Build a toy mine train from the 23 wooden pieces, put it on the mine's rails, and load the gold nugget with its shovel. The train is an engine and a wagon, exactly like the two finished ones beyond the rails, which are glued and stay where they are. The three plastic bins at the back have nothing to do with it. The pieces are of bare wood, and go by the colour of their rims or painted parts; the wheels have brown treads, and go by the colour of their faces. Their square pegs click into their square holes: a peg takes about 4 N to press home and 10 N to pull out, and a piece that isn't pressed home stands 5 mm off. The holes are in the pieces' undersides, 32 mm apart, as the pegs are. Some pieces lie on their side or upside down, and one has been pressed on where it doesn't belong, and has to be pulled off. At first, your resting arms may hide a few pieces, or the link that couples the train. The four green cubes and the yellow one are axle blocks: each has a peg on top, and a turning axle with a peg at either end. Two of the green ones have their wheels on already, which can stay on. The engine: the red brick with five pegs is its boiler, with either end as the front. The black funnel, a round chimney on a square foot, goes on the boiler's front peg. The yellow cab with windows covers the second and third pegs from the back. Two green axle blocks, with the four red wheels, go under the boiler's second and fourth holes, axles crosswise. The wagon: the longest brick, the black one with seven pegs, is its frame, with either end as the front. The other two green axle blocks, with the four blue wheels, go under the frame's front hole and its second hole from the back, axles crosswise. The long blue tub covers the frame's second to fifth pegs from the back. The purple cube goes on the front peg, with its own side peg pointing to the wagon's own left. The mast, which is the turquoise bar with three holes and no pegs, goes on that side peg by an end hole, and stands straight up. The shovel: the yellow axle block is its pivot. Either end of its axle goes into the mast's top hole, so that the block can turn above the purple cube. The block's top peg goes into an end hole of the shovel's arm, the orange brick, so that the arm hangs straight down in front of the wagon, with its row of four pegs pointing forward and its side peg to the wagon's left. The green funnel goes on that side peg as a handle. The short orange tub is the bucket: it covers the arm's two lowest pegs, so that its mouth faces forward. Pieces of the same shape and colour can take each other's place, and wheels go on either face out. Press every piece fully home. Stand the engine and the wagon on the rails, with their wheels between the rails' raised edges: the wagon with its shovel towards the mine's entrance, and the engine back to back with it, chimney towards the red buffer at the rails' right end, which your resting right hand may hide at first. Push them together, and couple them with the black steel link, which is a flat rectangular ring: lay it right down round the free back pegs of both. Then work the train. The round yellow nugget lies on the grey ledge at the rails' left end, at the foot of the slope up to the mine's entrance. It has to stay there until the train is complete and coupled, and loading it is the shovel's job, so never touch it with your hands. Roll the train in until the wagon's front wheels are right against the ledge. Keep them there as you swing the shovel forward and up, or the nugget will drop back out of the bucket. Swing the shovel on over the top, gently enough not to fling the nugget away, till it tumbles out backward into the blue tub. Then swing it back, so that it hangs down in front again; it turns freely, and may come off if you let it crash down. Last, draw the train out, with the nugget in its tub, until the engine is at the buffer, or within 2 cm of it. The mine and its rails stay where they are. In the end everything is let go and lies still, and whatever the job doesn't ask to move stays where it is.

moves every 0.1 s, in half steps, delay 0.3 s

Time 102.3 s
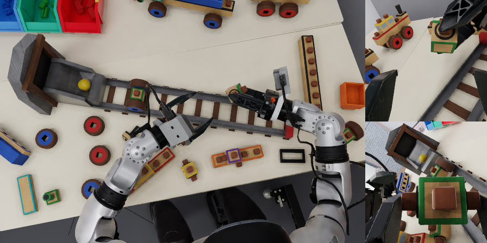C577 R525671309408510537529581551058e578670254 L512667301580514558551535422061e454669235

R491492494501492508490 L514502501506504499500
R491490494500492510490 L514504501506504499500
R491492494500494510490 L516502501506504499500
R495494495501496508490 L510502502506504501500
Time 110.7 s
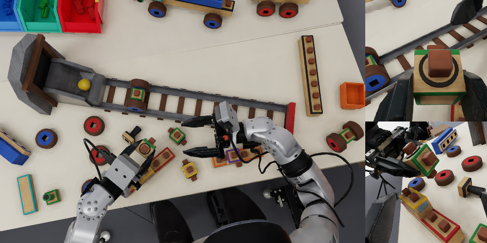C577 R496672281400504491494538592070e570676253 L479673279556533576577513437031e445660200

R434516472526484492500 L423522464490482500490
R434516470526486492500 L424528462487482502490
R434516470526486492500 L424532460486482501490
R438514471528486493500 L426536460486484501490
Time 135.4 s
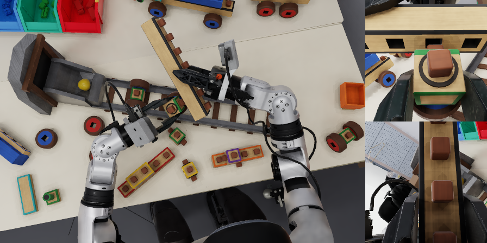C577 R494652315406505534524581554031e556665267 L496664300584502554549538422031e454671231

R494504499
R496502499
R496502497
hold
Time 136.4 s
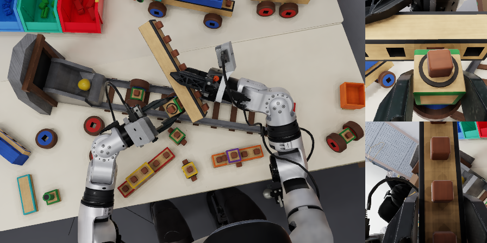C577 R493653314406505534524581554031e555666267 L497663300585502553549539422031e454671231

R479518480497492495490 L513480496509504496490
R483516483497492495490 L511482496509504497490
R487516483497492495490 L511484496507506497490
R487516483497492495490 L511484496507506497490
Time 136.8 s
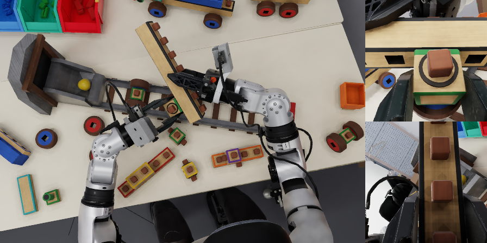C577 R491653313406505533523581554031e554666266 L497663300584502554549539422031e454672231

R488516486497492495490 L511484496507506497490
R488516486496492497490 L511484496507504497490
R492512488496494497490 L507488497507502497490
R495508493498496498490 L505492497504502499490
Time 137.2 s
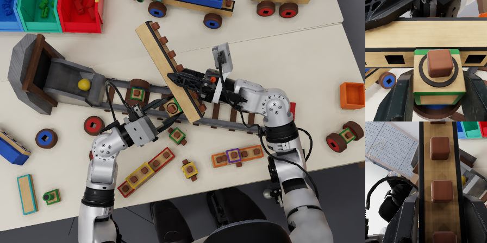C577 R491653314406505534524580554031e554666266 L497663301584502554549538422031e454672232

R499504496498498498490 L502496498502502500490
R500502498500500500490 L500500498500500500490
R500502498 L498502500
hold
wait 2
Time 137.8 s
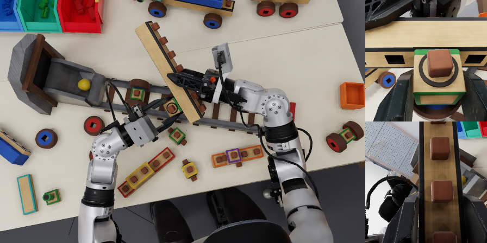C577 R491653314406505534524581554031e554666266 L497663301584502554549538422031e454672231

hold
L500500500500500500514
L500500500500500500514
L500500500500500500512
R501494504
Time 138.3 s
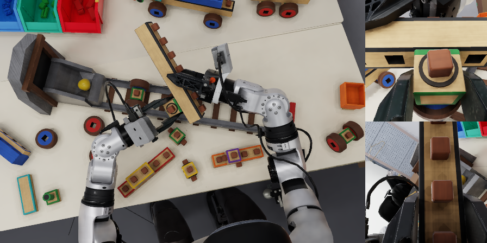C577 R491654313406505533524581554031e554666266 L497663300585502553549538421031e454672231

R501494504
R501494504
R502496502
L485502491
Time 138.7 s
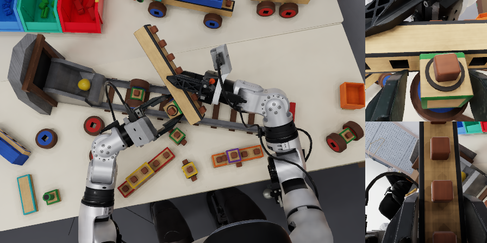C577 R491654313405506532524581554031e554666266 L497663300585501553549539422043e454672231

L473500483
L451498469
L438494458
L444492459500490498500
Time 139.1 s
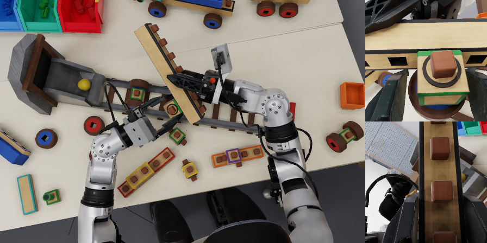C577 R491654313406506533524581554031e554666266 L495664300585502553549538421043e453671230

L455490465497482495500
L461488467495470493500
L455490467491464492500
L453490465491460492500
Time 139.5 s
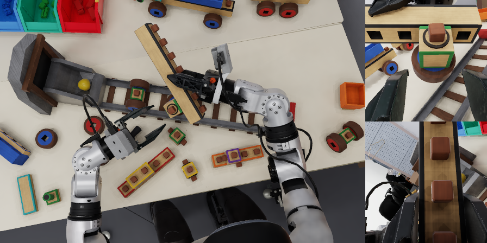C577 R491654313406506533524581554031e554666266 L486664294583503556552536423043e450670223

L453488469491458492500
L454490471491458492500
L454492473491458492500
L454496473489458492500
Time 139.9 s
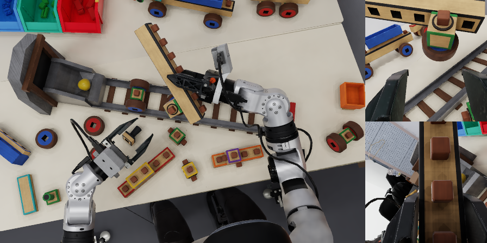C577 R491654313406506533523581554031e554666266 L478664288568504573569528434043e448668209

L456500476489458492500
L455504478489458492500
L455508480487458492500
L455512482487458494500
